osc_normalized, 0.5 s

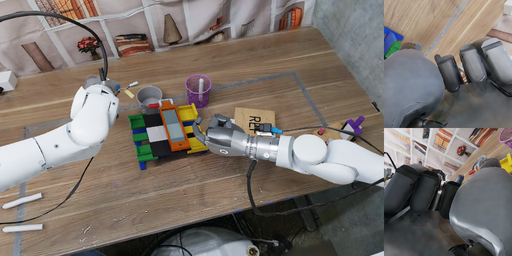R 501 -87 202, 99 3 -14, 1 -99 -10, 34, tips -36 -147 228, -31 -188 228, -10 -145 131, 11 -149 125, 27 -153 115. L 632 170 172, 11 20 -97, 99 1 11, 32, tips -29 144 235, -28 184 235, -4 146 139, 19 148 135, 33 153 123. Camera 48 86 875, 53 -15 -83, -27 -96 0

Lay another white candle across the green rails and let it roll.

[0.000, 0.000, 0.000, 0.000, 0.000, 0.000, 0.23, 0.000, 0.000, 0.000, 0.000, 0.000, 0.000, 0.000, 0.000, 0.000, 0.000, 0.000, 0.000, 0.000, 0.000, 0.000, -0.134, 0.343, -0.085, 0.215, 0.038, 0.016, 0.27, 0.000, 0.000, 0.000, 0.000, 0.000, 0.000, 0.000, 0.000, 0.000, 0.000, 0.000, 0.000, 0.000, 0.000, 0.000]
